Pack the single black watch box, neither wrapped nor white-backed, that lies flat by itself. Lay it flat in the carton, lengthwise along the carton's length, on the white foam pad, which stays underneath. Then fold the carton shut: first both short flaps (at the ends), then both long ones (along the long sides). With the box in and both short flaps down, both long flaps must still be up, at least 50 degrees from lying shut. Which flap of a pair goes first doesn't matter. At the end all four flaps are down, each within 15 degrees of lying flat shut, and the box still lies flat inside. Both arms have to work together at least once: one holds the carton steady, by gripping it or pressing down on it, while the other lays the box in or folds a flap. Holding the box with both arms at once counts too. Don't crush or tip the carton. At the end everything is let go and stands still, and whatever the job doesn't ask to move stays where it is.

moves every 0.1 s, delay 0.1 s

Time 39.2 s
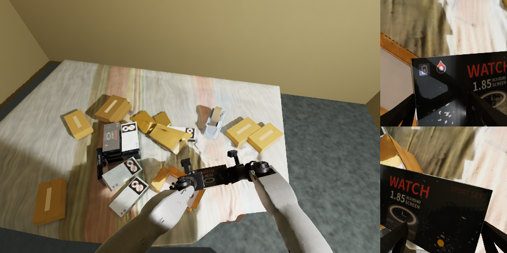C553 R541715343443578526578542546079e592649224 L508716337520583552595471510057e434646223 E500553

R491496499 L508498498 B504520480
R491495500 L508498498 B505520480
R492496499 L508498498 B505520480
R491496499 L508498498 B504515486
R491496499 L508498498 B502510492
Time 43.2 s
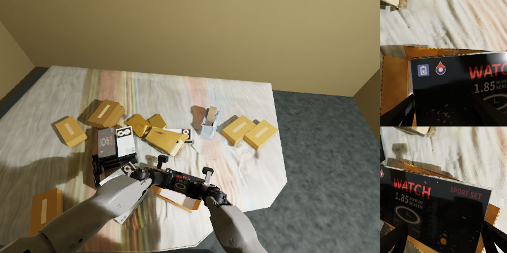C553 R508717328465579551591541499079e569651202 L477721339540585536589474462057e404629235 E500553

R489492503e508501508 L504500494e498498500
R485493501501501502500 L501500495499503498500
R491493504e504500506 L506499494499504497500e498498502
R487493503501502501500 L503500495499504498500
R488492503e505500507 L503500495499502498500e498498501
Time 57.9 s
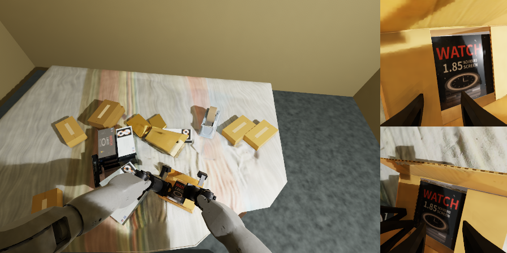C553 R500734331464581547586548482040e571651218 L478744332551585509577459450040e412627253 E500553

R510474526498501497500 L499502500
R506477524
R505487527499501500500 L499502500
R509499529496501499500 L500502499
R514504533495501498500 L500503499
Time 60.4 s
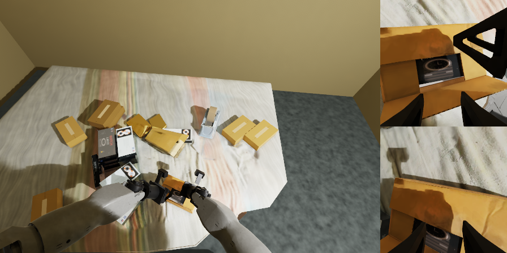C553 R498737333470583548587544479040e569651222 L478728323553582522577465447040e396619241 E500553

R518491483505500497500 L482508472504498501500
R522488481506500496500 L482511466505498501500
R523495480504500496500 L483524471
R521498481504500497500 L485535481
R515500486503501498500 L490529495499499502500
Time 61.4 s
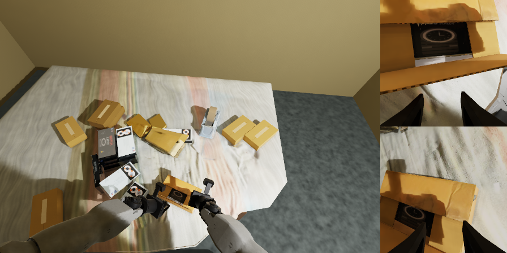C553 R509733323475579556590540483040e580651209 L475738314550582527579469447040e396622235 E500553

L507495527
L506503524499500501500
L506508522e519511511
L505512519499499501500e520511510
L505515516
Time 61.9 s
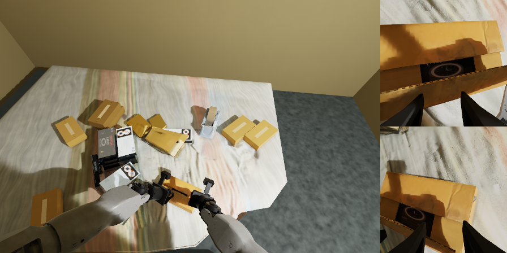C553 R509733324475579556590540483040e580651209 L479738327549583526579470447040e403625242 E500553

L503514510498500501500
L501510509
L499505508
L497503507499500501500
L492491506501500500500
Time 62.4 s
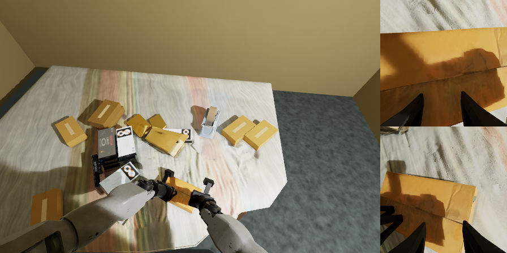C553 R509733324475579556590540483040e581651209 L482744330549584524579469448040e409628246 E500553

L489480505503500499500
R500487502500500499525 L481465508505500498525
R500475503500500500525 L470456513506499498525
R500465503500499501540 L460457519504498500540
R503466500500499500528 L456462523502498501527
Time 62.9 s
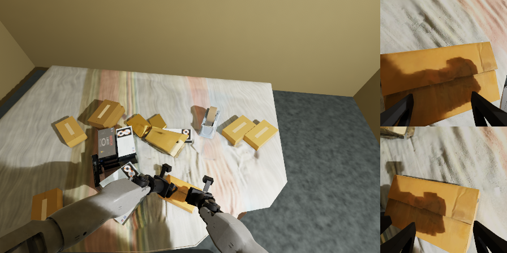C553 R508726325476578557590540484068e581651208 L479731334553580528577468445068e402624245 E500553

R506482498499500500516e501499491 L469478515500499501516
R504496498e498500494 L484488510
R501504496 L495496503
R499503497
R498501498 L498500498
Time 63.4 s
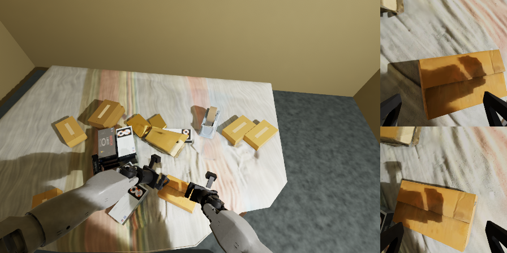C553 R511719326476579557590540483089e582651206 L469722340551580531579471446089e396618245 E500553

R499501498 L497499500
R499501498 L497499500
R500501499 L498499500
hold
hold
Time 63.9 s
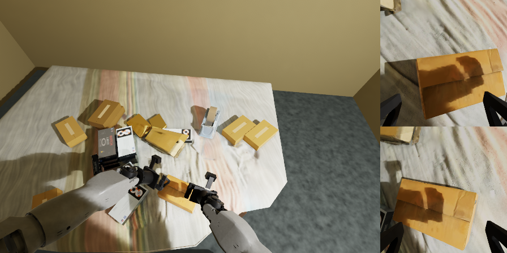C553 R511719325476579557590540483089e582651206 L470723340551580530579470446089e396618245 E500553

hold
hold
hold
hold
hold
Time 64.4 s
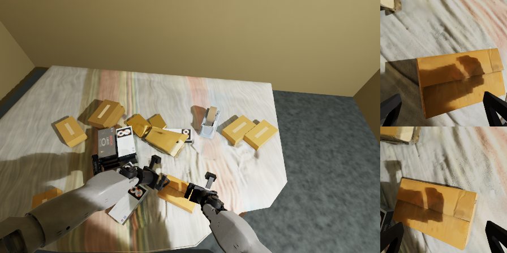C553 R511719325476579556590540483089e582651206 L469723339551580530579470446089e396618244 E500553

hold
hold
hold
hold
hold
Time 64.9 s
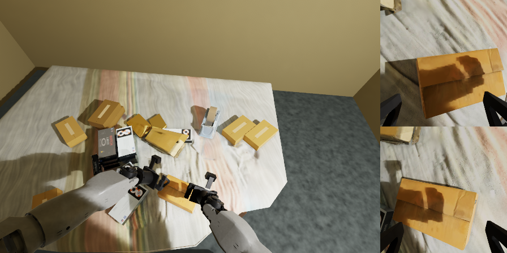C553 R511719325476579556590540483089e582651206 L469723339551580530579470446089e396618244 E500553

done
